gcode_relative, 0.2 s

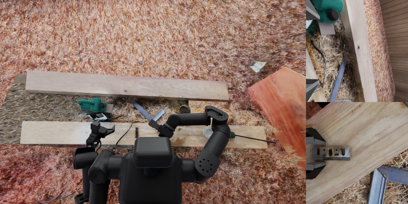R 204 -84 77, 0 0 -100, 84 -55 0, 37. L 266 318 203, 80 -24 -55, -29 -96 -2, 107. Camera 64 -3 1202, 34 1 -94, 4 -100 0

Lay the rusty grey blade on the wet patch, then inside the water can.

T1 G91 G1 X0.1 Y-0.2 Z0.9 A0.0 B0.0 C0.0 S19.6
